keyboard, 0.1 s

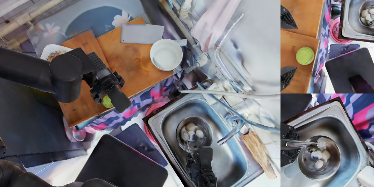R 237 1050 -74, -1 93 37, 100 1 1, 15. L -115 842 177, 3 100 -5, -79 -1 -62, 79. Camera 966, 0 98 20, 100 0 0

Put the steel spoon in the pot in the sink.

R> d1 f7 w1 x15 L> a2 f1 s3
